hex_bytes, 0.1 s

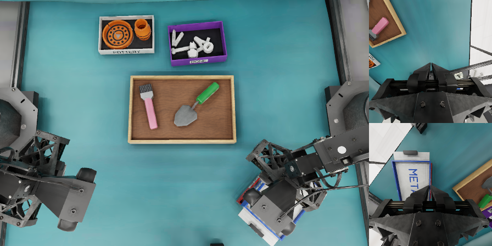R 181 586 -13, -16 96 -21, -74 2 68, 3. L -249 519 -2, 1 100 0, -31 1 -95, 1. Camera 673, 0 98 20, 100 0 0

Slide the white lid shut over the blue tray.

7FA801823800800800FFF800800800800800800F7F
